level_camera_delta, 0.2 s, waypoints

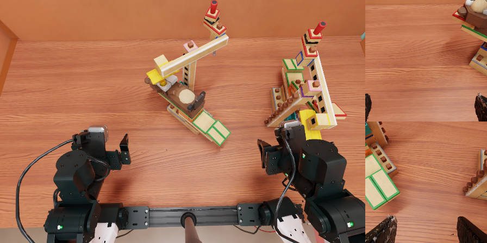R 241 566 145, -15 67 73, 98 0 20, 50. L -210 581 160, 3 52 85, 100 -1 -2, 96. Camera 796, 0 94 34, 100 0 0

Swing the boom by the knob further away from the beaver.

R504519485496501499501 L500500500500500500501
